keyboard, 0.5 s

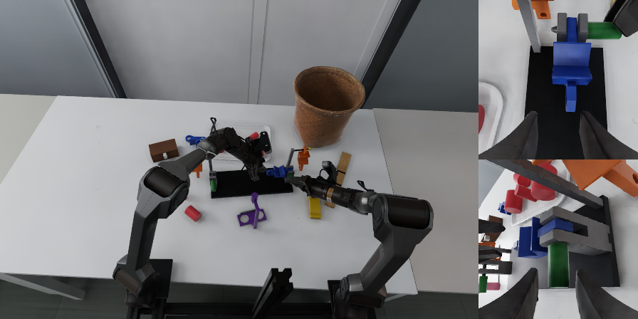R 214 855 484, -67 47 57, 60 80 4, 32. L 96 834 537, 59 80 8, 11 2 -99, 35. Camera 937, 1 83 56, 100 -2 0

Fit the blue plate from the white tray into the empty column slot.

R> d34 r16 w5 i8 e11 l11 L> a33 r8 w32 k4 q19 l1
